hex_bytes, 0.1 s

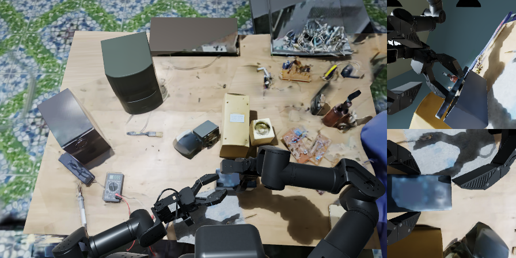R 154 1201 287, -23 97 1, 3 0 100, 83. L 91 1097 242, 91 -9 42, -32 50 81, 77. Camera 1282, -2 92 40, 100 2 0

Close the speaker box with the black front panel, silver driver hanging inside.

7FF809806800800800479800800800800800800464
